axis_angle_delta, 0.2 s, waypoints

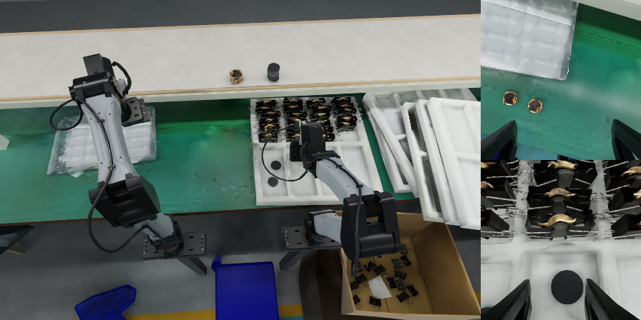R 302 -220 92, 65 -4 -76, -6 -100 0, 46. L 308 324 284, 36 11 -93, 29 -96 -1, 80. Camera -190 24 918, 48 -3 -88, -6 -100 0

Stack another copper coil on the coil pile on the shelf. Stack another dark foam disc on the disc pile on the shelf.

right position: -1.1 -0.7 -2.3; rotation: -0.04 0.78 -0.63 2.2; gripper: 4.6
left position: 0.0 0.0 0.0; gripper: 8.0
